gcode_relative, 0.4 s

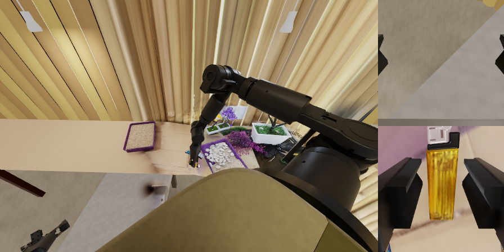R 478 -347 22, 0 0 -100, -44 90 0, 32. L 593 426 7, 73 4 -69, 3 -100 -2, 77. Base. Head -34 41. Camera 103 -34 795, 61 -43 -67, -58 -82 0

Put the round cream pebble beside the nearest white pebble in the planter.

T1 G91 G1 X-3.2 Y-7.2 Z62.9 A0.2 B0.1 C0.3 S45.1
